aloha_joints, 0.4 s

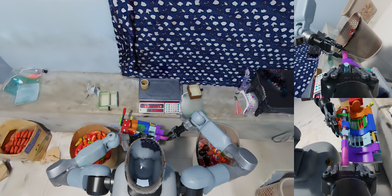R joints -11 28 -34 96 32 -30 -69, 350 -147 57, -23 63 -75, 94 -6 -34, 41. L joints 46 -36 18 -115 24 -20 21, 335 -36 88, 22 -90 -37, -51 21 -83, 18. Camera -88 -12 1334, 52 2 -85, 4 -100 0
[0.796, -0.623, 0.318, -2.008, 0.423, -0.343, 0.361, 0.18, -0.196, 0.493, -0.601, 1.684, 0.561, -0.515, -1.207, 0.40]

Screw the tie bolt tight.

[0.796, -0.623, 0.318, -2.008, 0.423, -0.343, 0.361, 0.17, -0.294, 0.292, -0.594, 1.967, 0.586, -0.416, -0.843, 0.40]
